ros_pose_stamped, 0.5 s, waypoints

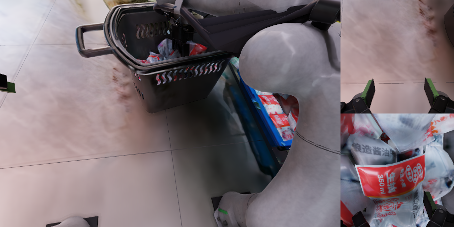R 629 -160 71, -32 -5 -95, -93 -15 33, 87. L 350 362 255, 48 -2 -87, 0 -100 2, 88. Camera 69 5 557, 50 -14 -85, -14 -99 8
right_pose: {position: {x: 0.6286, y: -0.1602, z: 0.0709}, orientation: {x: 0.751, y: -0.639, z: -0.107, w: 0.127}}
right_gripper: {position: 0.0873}
left_pose: {position: {x: 0.3503, y: 0.3623, z: 0.2550}, orientation: {x: 0.968, y: 0.005, z: 0.250, w: 0.011}}
left_gripper: {position: 0.0876}

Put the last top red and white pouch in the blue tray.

right_pose: {position: {x: 0.5486, y: -0.1786, z: 0.0776}, orientation: {x: 0.761, y: -0.607, z: -0.142, w: 0.179}}
right_gripper: {position: 0.0702}
